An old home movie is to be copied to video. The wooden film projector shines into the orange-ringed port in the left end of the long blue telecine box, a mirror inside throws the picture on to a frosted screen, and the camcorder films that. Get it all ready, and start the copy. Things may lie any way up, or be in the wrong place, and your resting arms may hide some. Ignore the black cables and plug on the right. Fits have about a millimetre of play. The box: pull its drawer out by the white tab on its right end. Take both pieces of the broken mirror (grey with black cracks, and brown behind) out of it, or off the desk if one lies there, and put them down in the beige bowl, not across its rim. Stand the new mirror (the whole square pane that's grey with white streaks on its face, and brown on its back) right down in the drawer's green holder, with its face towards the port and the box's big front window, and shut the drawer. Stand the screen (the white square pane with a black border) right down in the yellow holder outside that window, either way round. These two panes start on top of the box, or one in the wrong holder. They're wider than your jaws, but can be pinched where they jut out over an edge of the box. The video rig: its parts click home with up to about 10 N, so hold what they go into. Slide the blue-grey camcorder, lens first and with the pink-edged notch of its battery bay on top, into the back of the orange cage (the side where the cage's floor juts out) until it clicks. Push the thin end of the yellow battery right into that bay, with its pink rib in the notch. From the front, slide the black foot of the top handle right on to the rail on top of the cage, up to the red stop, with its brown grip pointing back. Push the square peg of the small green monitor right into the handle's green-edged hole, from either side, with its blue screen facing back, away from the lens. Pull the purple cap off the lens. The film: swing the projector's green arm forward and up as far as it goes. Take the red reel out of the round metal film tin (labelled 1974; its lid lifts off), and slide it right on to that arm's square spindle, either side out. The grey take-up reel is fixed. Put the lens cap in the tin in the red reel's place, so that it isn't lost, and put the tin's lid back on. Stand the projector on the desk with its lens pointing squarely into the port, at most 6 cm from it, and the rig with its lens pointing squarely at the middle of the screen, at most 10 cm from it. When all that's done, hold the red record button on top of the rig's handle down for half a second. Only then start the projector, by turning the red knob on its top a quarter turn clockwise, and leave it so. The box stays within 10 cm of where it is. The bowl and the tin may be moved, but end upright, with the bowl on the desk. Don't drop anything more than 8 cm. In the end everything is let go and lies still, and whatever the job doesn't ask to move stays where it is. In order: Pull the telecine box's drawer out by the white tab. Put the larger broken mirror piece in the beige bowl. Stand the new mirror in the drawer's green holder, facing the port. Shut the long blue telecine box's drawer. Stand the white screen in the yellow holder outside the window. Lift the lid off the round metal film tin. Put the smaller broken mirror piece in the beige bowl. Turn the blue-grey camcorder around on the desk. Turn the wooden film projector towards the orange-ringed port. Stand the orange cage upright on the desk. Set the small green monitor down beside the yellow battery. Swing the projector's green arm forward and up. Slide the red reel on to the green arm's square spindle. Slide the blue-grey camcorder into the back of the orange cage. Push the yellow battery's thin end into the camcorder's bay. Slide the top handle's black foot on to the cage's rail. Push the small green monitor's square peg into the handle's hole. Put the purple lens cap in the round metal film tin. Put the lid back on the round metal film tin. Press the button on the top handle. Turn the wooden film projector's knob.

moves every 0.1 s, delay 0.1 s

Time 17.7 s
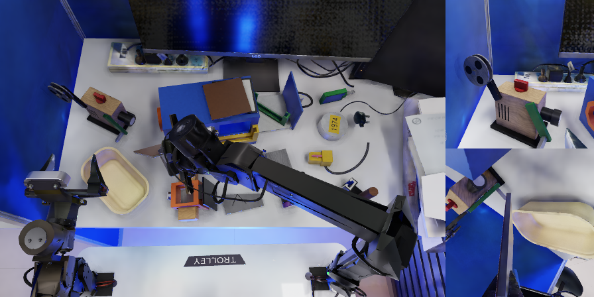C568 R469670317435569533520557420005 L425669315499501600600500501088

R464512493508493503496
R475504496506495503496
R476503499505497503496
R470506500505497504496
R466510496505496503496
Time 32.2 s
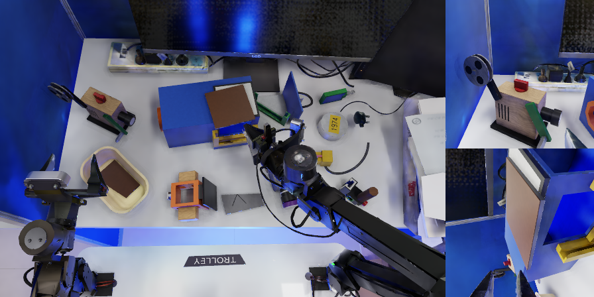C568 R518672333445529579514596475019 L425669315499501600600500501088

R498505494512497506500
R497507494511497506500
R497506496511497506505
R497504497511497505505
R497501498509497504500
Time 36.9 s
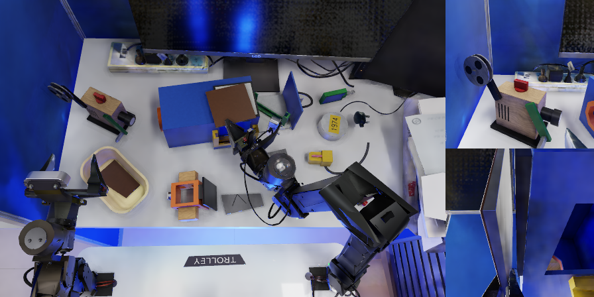C568 R507679341440501580500600499005 L425669315499501600600500501088

R500496500
R500496500
R500496500
R500498500
hold
hold
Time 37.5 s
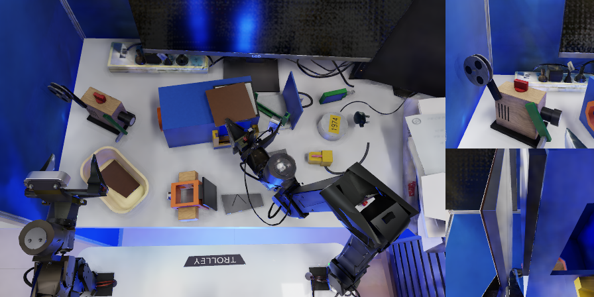C568 R507678341440500580499600500005 L425669315499501600600500501088

hold
hold
R505484500495502501496
R510468500490505503496
R515457502484507504496
R517463503479507502496
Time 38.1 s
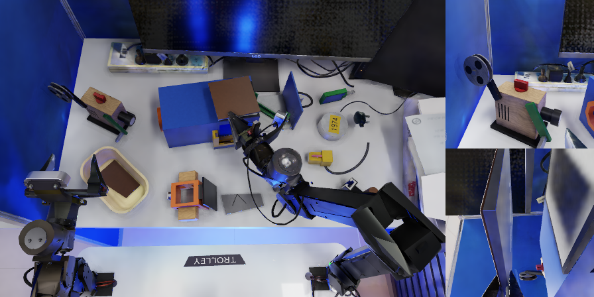C568 R509666342442501582495600495005 L425669315499501600600500501088

R518469504476507502496
R519474504475508502496
R520479505475508502496
R520480507476508502496
R519484508477507502496
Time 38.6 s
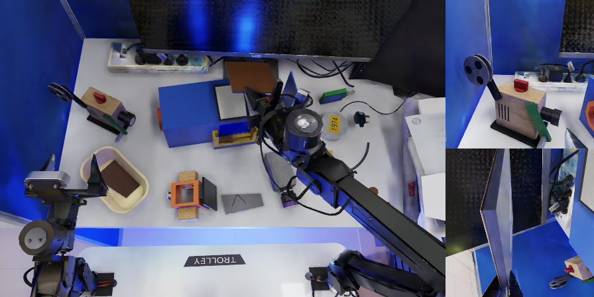C568 R517646346451524584486593465005 L425669315499501600600500501088

R517486507477507503496
R516493508477507503496
R516496509477507503496
R516500510477507504496
R515503509477507504496
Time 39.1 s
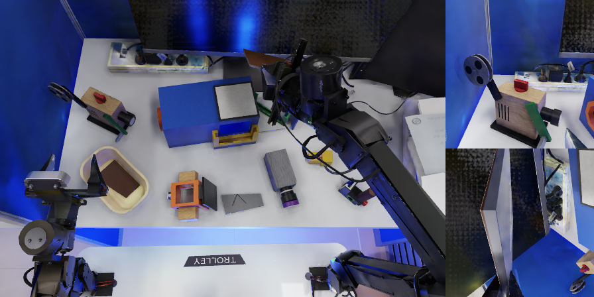C568 R525636353459548578475576440005 L425669315499501600600500501088

R514509509477507504496
R514513509477507504496
R513518509478507504496
R511521508478507504496
R510527508478507505496
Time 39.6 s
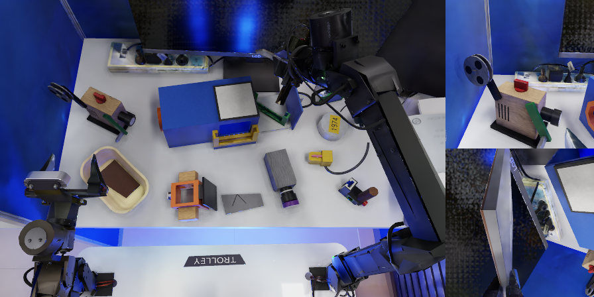C568 R531638361464568564462552424005 L425669315499501600600500501088

R509531507477507505496
R508536506478507504496
R506539505478507504496
R504527501485504503496
R503527499487504503496
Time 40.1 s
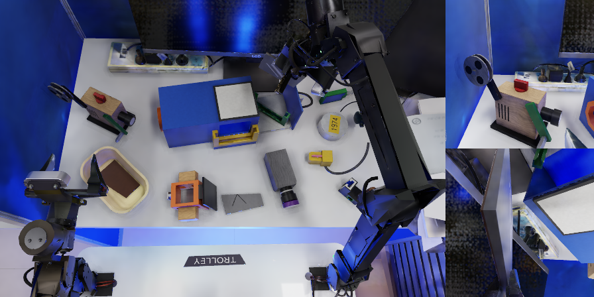C568 R535653368466583545451525417005 L425669315499501600600500501088

R502527499487504503496
R502531500486504503496
R502523498489503502496
R501516497492502502496
R500515496493502502496
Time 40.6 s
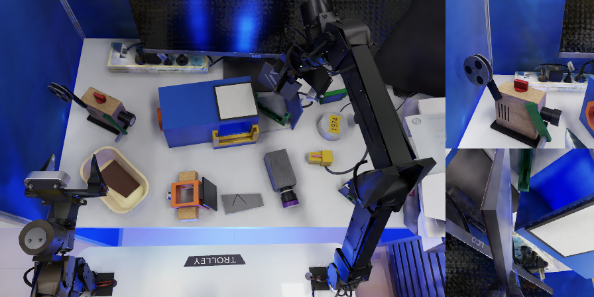C568 R536664370466588534446511417005 L425669315499501600600500501088

R500516496493502501496
R500515496493502501496
R500513496494501501496
R500512496494501501496
R501512496494501501496
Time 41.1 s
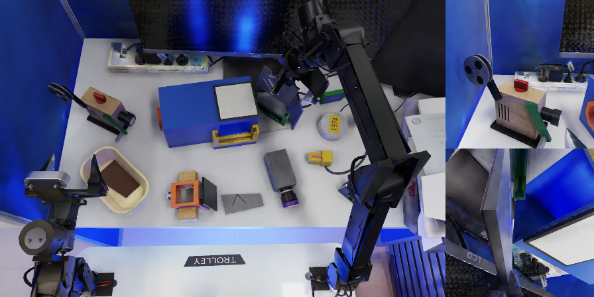C568 R536669370465589530444506418005 L425669315499501600600500501088

R500512496494501501496
R500510495495501501496
R500507495496501501496
R501505495496500501496
R501503495497500500496
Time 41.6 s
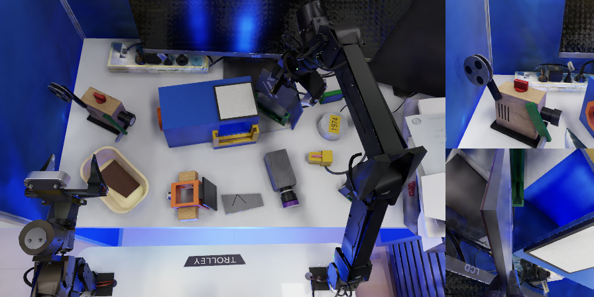C568 R536672371465589528442503418005 L425669315499501600600500501088

R500503494497500500496
R500503494497500500496
R500503494497500500496
R500502494497500500496
R500502496
R499501498
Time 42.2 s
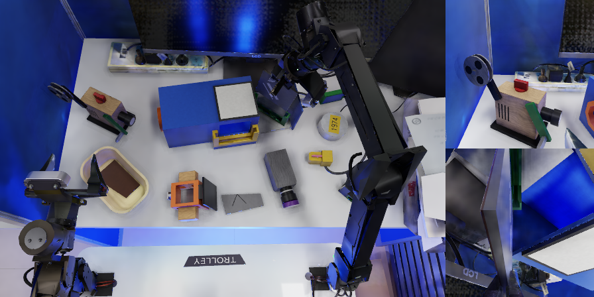C568 R536673370465590526442501418005 L425669315499501600600500501088

hold
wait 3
R500502499
R500504498
R500506499
R500503501
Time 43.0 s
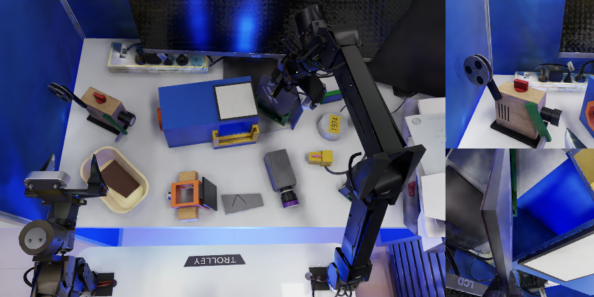C568 R536675368465591524442499418005 L425669315499501600600500501088

R499502502
R500503502
hold
R502498500
R503498498
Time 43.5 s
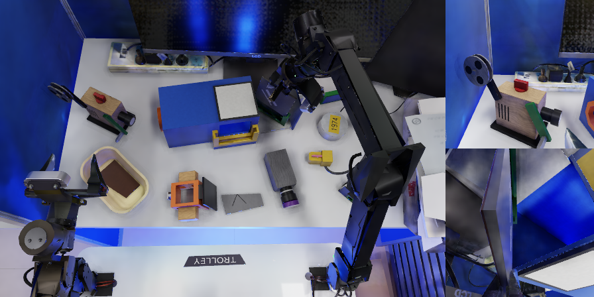C568 R536678368465591524442499418005 L425669315499501600600500501088

R501499500500500498496
R499501502498500496496
R497504503497500495496
R498508502496500494496
R500505502497501495496
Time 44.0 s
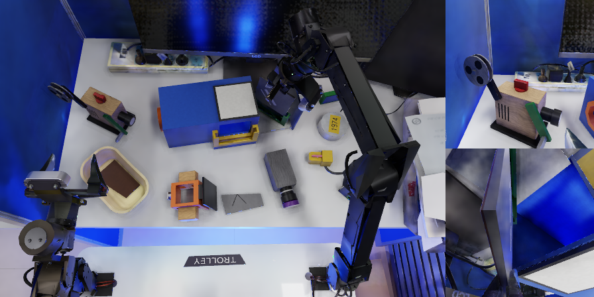C568 R535679369468592522443500418005 L425669315499501600600500501088

R500505501499501497496
R501507501
R501508501
R500505501
R500505502
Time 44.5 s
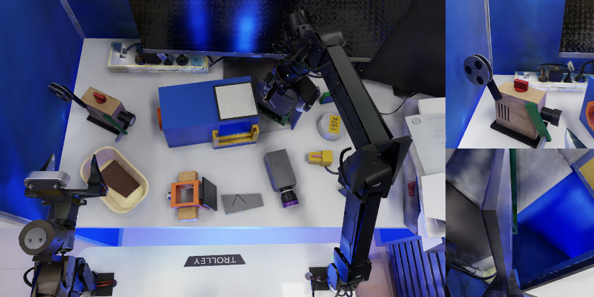C568 R535682369471594520442500418005 L425669315499501600600500501088

R501506501
R501507501
R501505501
R501504501
R501504501
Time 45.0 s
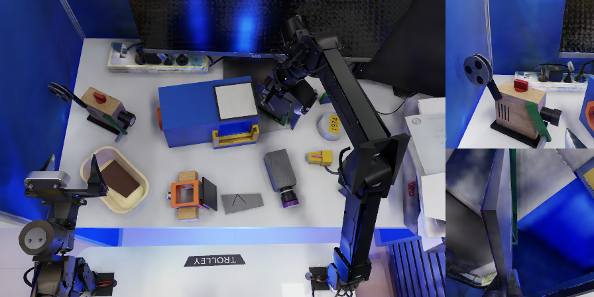C568 R535686369472594520442499418005 L425669315499501600600500501088

R501504501
R501504501
R501504501
R501503501
R501502501
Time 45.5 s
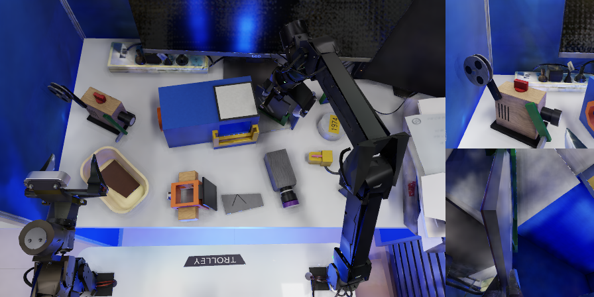C568 R535689369471594520442500418005 L425669315499501600600500501088

R501502501
R501502501
R501502501
R501502501
R501502501
R501502501
R501502501
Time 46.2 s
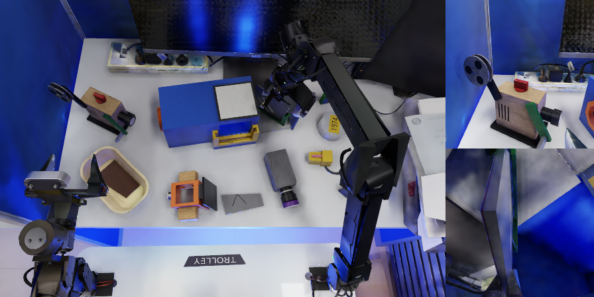C568 R535689369471593521442500419005 L425669315499501600600500501088

R501502501500500500518
R500502501500500500518
R501501500500500500512
hold
hold
hold
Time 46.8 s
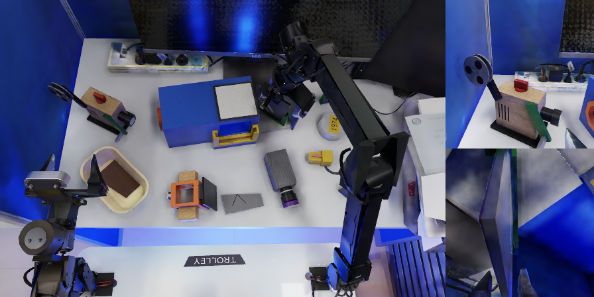C568 R535690370471593521442500419022 L425669315499501600600500501088

R508480495
R515461490
R525461490500499500493
R532473491500499501493
R533486491
R532496496499499505494
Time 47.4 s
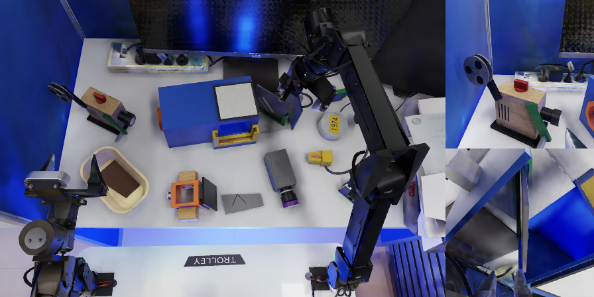C568 R546678368471593521441500419016 L425669315499501600600500501088

R530505500499499508494
R531512503499499510500
R519508503500499507500
R513516504500498507500
R512523505501498509500
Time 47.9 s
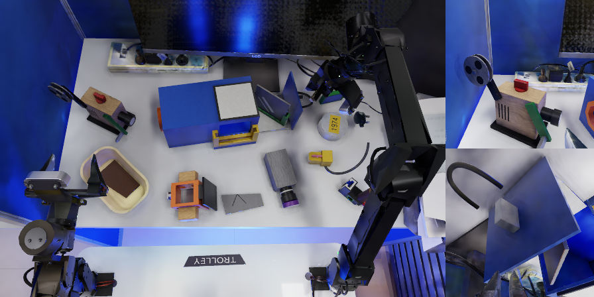C568 R560681368463591520440493420009 L425669315499501600600500501088

R518528507501500510500
R513530507502501509500
R504532507503500510500
R497523506503499508500
R488514503503500505491
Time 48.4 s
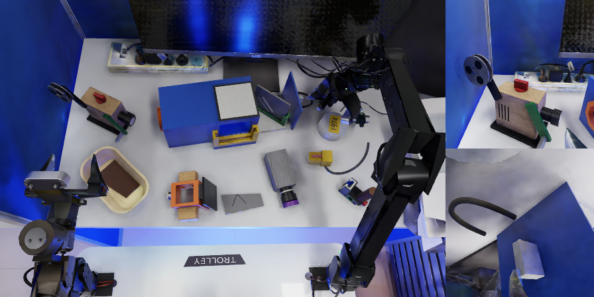C568 R566695370451585520440485421009 L425669315499501600600500501088

R478509501503500504491
R466504498502500504500
R461497498502500503500
R468494498
R468494498
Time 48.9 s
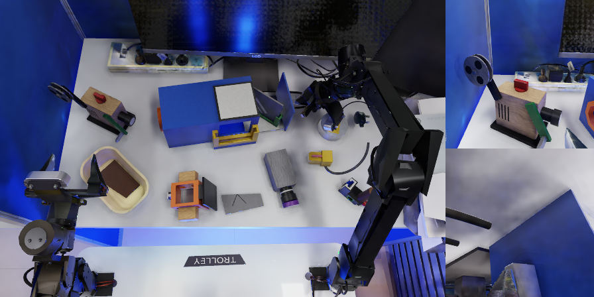C568 R556700369449583522441484421000 L425669315499501600600500501088

R469495497
R468496497
R478496498
R483496499
R484496499
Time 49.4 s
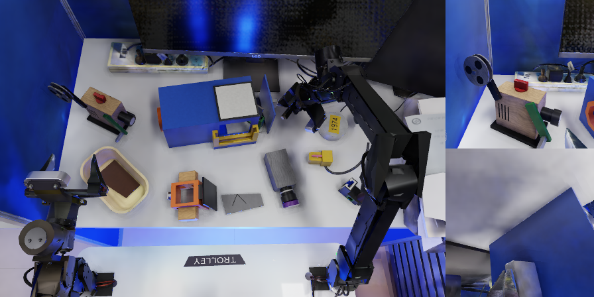C568 R544700367448583522441484421000 L425669315499501600600500501088

R481496498
R483495498
R488495499
R490495499
R489496499
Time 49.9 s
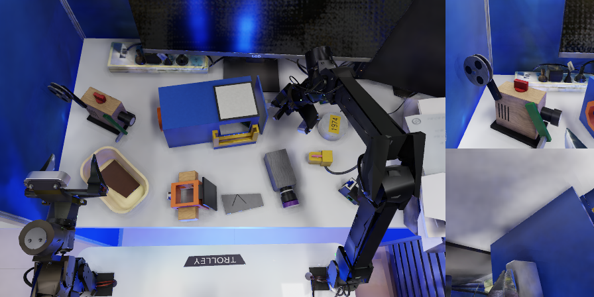C568 R540700366449583522440484422000 L425669315499501600600500501088

R487496499
R486495498
R488495499
R492496499
R494496499
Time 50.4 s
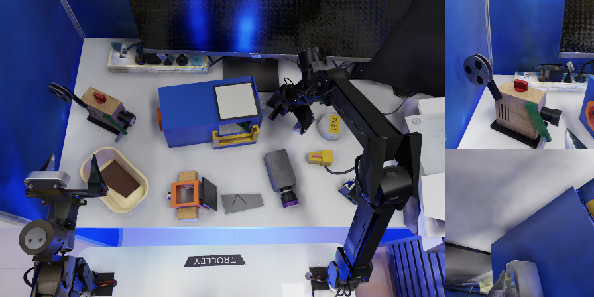C568 R536700366449583523440485422000 L425669315499501600600500501088

R495496499
R495496499
R495496499
R495496499
R496496500
R496497500
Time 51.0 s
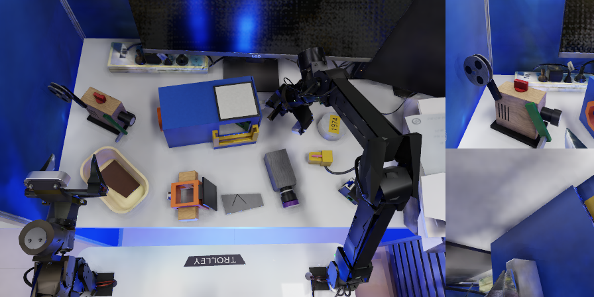C568 R536699366449583523440485421000 L425669315499501600600500501088

R497497500
R498498500
R499498500
R499498500
R499498500
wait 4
R506491501501499500500
R512483502501498500500
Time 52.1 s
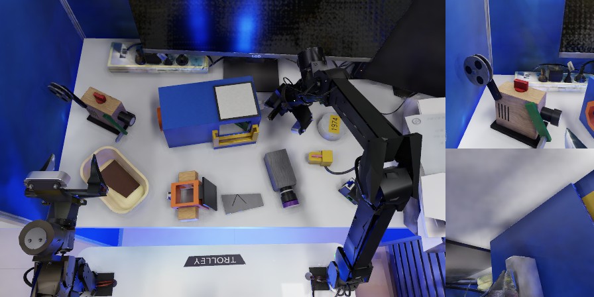C568 R535698366448582523441484421000 L425669315499501600600500501088

R511480503505493495500
R509485502508490490500
R505486502509488486500
R503485504511487485500
R500485505511487485500
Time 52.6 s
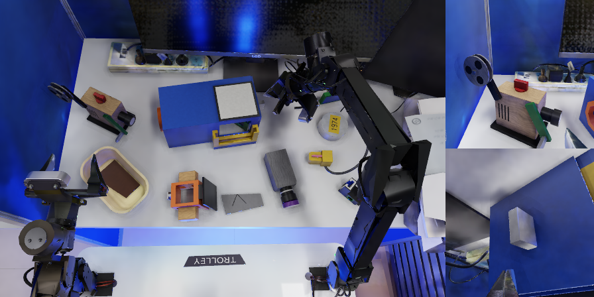C568 R534686367447581524454496411000 L425669315499501600600500501088

R499486505511487485500
R497487506511487484500
R496490507510487484500
R495493507510488484500
R494495507510488484500
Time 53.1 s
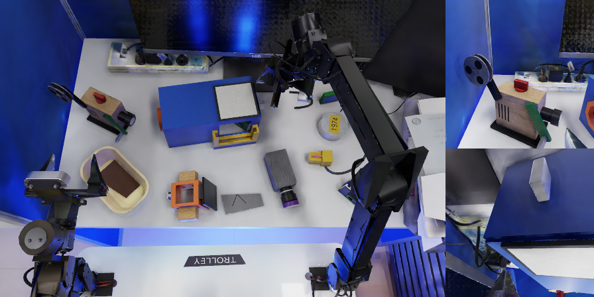C568 R527674369452583529478520405000 L425669315499501600600500501088

R493496508510488483500
R493497509511487483500
R493501509511487483500
R493503509511488484500
R494507509511488483500
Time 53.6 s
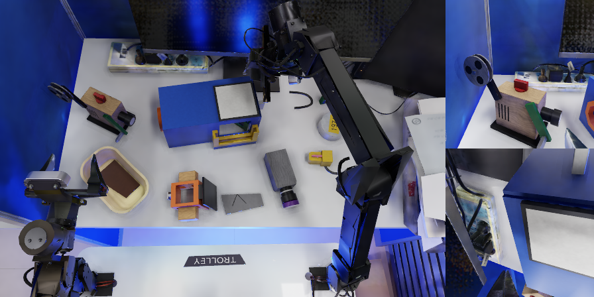C568 R517668371457584533506539408000 L425669315499501600600500501088

R494509509511488483500
R496513509511489483500
R499514509511490485500
R503514510509493488500
R506513509507496489500
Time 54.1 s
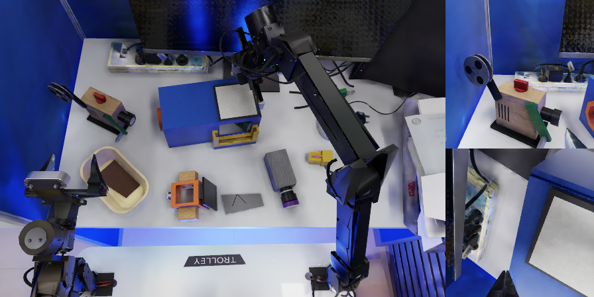C568 R510670371462585538532550419000 L425669315499501600600500501088

R507511508507497490500
R506512507506497490500
R507510507506498491500
R507509508507498491500
R508509507506499492500
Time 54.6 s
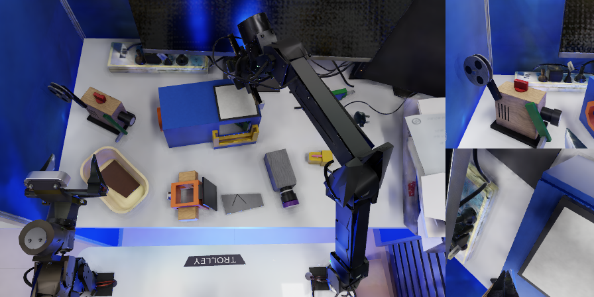C568 R508674371464585540543552427000 L425669315499501600600500501088

R509505507505501493500
R510502507504502494500
R510502506503503495500
R510502506503503495500
R510502506503503495500
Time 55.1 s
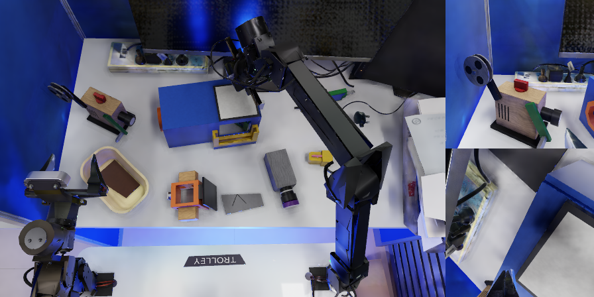C568 R508676371466584541546553429000 L425669315499501600600500501088

R508502505502502496500
R505501503
R503501502
R502501501
hold
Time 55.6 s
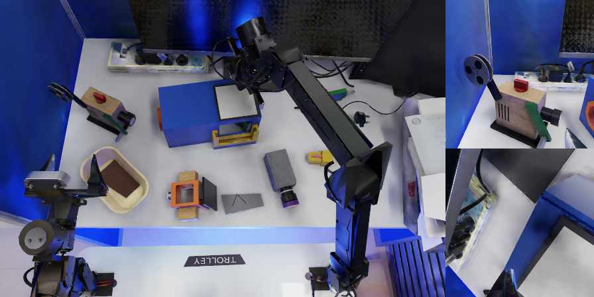C568 R510676373469585544547553430000 L425669315499501600600500501088

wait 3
R499513503
R498525505
R499520503
R499512502
R500504494
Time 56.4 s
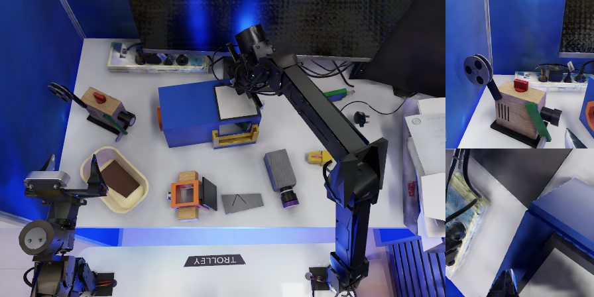C568 R510682373470585544547553429000 L425669315499501600600500501088

R501502486
R501500482
R500501483
R500502486
R500503488
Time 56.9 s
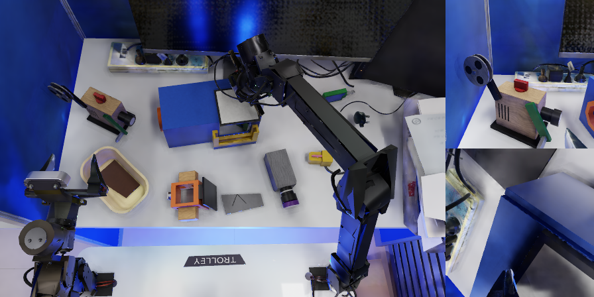C568 R511682368469584545547555431000 L425669315499501600600500501088

R499503492
R499503495
R499494496
R499483496
R499481497
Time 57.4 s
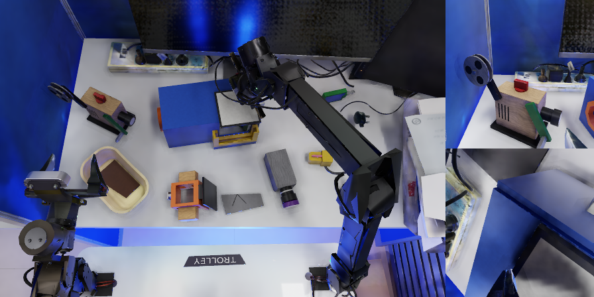C568 R511680366470584545547554430000 L425669315499501600600500501088

R501486496499500501500
R510481483504500503514
R518468472510499506506
R515465470514499507500
R509473473514498507500
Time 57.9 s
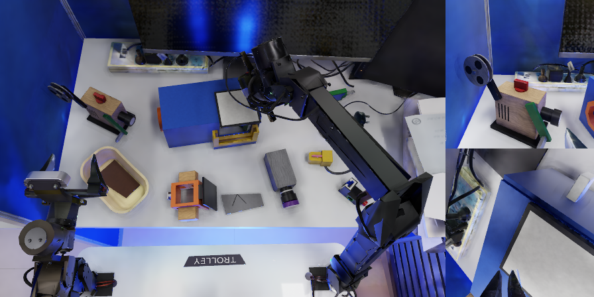C568 R517669359467579551545561435005 L425669315499501600600500501088

R506482473512498506505
R503486471513499507507
R501488468514499508506
R499492474512499508500
R497497475513499509505
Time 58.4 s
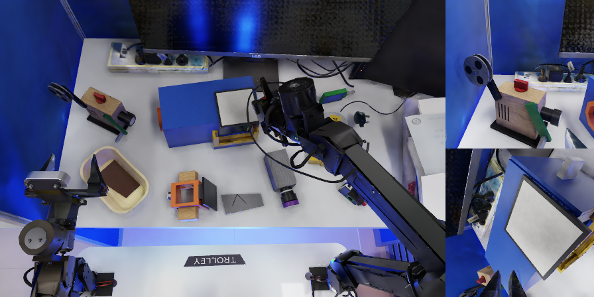C568 R521662343457563565539577450009 L425669315499501600600500501088

R494502471514500510500
R494501478511500508500
R492503481512500509500
R491511477515500511500
R493508484510500509500
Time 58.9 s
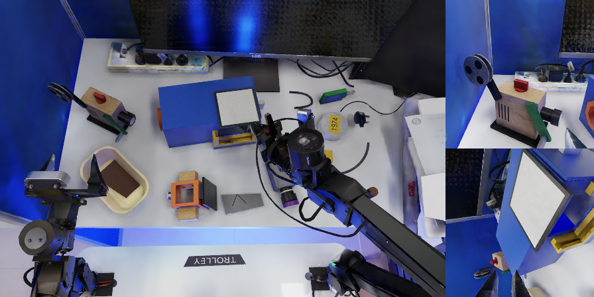C568 R520665329450544574529590467013 L425669315499501600600500501088

R493506492511501510507
R491511492514500512507
R491516493512500510505
R493508499511500510500
R494504503510500510500
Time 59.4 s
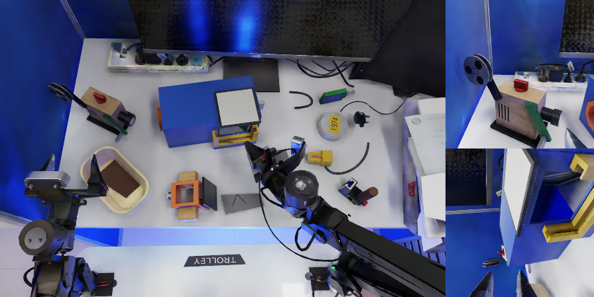C568 R518674324445524580517597482020 L425669315499501600600500501088

R495507503509499508500
R496507505509499508500
R497505506508499507500
R497501505507498506500
R497500505506498505506
